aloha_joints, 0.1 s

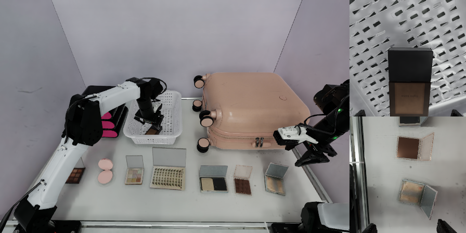R joints -7 70 69 -91 -19 -98, 173 -370 219, 0 33 -94, 100 0 0, 56. L joints -32 147 136 -70 -1 -7, 452 121 75, 15 -7 -99, -42 -91 0, 75. Camera -166 0 682, 75 1 -67, 1 -100 0
[-0.561, 2.566, 2.370, -1.215, -0.022, -0.129, 0.82, -0.126, 1.220, 1.196, -1.584, -0.334, -1.704, 0.61]

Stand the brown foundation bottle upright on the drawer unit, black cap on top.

[-0.562, 2.620, 2.340, -1.159, -0.019, -0.123, 0.81, -0.126, 1.220, 1.196, -1.584, -0.334, -1.704, 0.61]
